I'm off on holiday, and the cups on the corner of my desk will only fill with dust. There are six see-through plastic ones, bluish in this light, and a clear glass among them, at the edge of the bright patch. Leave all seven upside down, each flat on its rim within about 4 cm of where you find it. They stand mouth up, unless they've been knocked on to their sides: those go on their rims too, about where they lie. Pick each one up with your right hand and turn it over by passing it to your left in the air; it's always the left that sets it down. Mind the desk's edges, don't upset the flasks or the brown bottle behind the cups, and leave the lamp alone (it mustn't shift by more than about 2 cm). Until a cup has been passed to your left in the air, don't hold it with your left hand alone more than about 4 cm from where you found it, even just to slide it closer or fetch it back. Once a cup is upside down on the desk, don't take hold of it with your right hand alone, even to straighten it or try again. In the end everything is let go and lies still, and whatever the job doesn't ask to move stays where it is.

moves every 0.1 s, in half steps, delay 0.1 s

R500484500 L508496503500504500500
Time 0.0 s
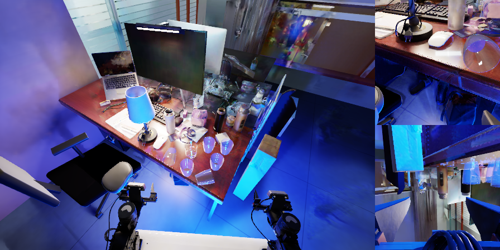C546 R594690321506528596400496507088 L444688330506523597600503493087

R498470500 L517490509500506498500
R485448511498492502500 L521480513500508498500
R469438520496486502500 L521470515502508496500
R473450520500488502500 L515474511504506496500
R464462527500486502500 L515478509504506496500
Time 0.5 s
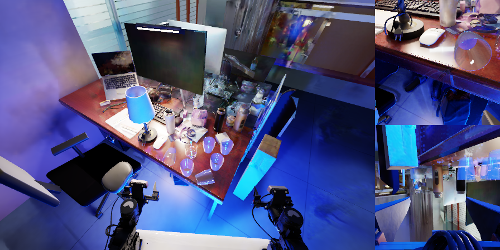C546 R590682323500531595400496502088 L448687332511527596599503488087

R450470535496482502500 L517478511500506496500
R450468535500480502500 L517476511500506494500
R448470538500482504500 L517476511500506494500
R443478542498482504500 L519478511498506494500
R446478538498484504500 L519480511498506494500
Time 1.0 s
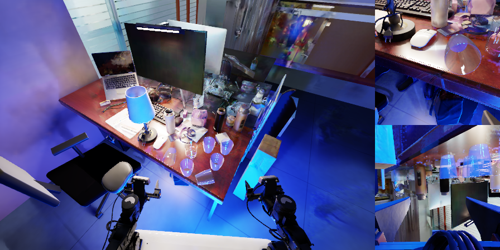C546 R579678330486536592401494487088 L452685334516530594599500484087

R449480540498488504500 L519478511497506492500
R441482544496488502500 L519478511497506492500
R447486540496490502500 L517480509497506492500
R449486540496490502500 L519482511495506492500
R443488542496490502500 L521480511493506492500
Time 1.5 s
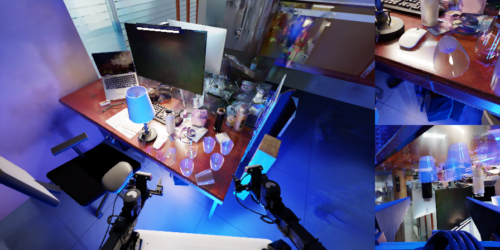C546 R565677339474542587403492476088 L456683336521534592598495479087

R448490536496492502500 L517482509496506494500
R448490538496494502500 L517484509494506494500
R445492542494496500500 L519484511491506493500
R454494533496496500500 L517484509493504492500
R454496533496498500500 L519484509493504492500
